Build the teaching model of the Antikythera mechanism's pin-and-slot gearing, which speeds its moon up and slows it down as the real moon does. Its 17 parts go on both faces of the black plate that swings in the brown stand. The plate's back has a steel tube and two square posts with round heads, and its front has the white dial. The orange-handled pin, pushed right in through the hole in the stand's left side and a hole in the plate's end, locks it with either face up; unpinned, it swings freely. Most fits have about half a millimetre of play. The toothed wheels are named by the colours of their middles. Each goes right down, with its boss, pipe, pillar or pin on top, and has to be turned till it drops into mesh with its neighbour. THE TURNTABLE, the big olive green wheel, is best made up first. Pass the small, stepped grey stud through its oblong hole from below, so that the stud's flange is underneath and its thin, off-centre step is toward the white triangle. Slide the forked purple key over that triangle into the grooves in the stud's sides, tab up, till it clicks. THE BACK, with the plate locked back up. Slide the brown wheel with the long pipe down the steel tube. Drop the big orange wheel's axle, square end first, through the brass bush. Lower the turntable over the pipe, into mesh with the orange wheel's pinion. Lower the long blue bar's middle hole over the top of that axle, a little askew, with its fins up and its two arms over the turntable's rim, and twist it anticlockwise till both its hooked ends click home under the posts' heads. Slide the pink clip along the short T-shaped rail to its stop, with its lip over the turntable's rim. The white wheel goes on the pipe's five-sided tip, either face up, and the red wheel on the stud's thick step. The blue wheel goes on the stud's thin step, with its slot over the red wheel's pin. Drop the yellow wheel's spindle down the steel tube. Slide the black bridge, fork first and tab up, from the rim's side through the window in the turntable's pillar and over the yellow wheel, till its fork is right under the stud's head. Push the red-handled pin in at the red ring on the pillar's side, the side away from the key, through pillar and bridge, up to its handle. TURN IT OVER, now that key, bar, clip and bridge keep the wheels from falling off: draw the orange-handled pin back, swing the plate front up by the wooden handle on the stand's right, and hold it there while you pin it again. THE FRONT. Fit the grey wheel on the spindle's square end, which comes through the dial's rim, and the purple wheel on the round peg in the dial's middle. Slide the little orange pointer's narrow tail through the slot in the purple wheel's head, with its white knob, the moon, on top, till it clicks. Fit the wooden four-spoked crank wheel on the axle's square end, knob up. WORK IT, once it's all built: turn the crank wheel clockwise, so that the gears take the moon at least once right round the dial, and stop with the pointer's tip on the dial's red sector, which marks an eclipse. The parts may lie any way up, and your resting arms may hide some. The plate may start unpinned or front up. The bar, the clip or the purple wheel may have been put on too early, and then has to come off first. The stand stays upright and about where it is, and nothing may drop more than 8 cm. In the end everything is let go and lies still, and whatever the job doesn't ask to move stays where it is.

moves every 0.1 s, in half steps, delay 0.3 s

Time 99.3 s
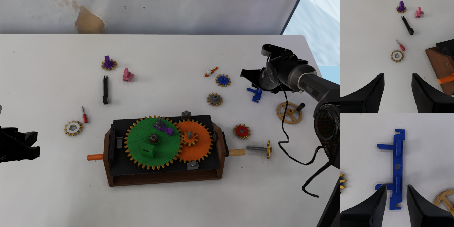C558 R581659378517587546593501463029 L424624313513575565598501479041

hold
R504518503
R506534508
R509542509
R511542508
R510528506
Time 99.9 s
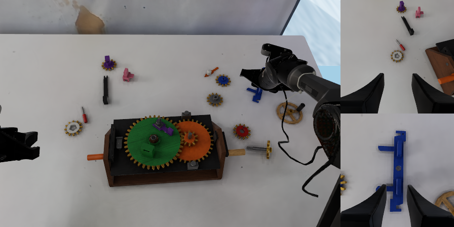C558 R581661379517587547593501464029 L424624313513575565598501479041

R509518505
R507506501
R507500501
R507500501
R507500501
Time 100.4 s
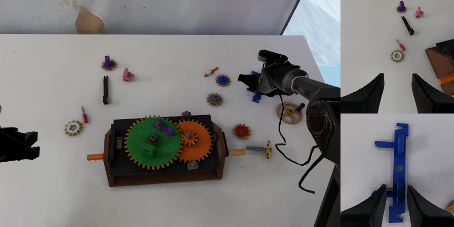C558 R582667380517587546593501464029 L424624313513575565598501479041

R506500499500502500471
R506500499500500500471
R504500498500500500486
R503502496500500500494
R503502496498500501494
